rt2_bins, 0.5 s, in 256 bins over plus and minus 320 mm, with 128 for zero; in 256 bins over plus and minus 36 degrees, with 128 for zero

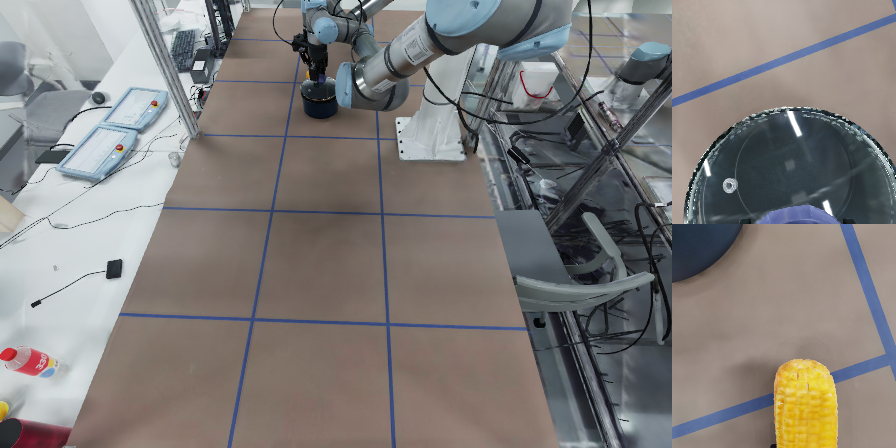R 502 -441 45, 0 0 -100, 94 -33 0, 34. L 460 -202 139, 0 0 -100, -35 -94 0, 63. Camera 353 1142 1000, 2 -57 -82, -100 -3 0

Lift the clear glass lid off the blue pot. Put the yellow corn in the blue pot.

0 128 128 138 128 128 128 255 128 128 136 128 128 128 191
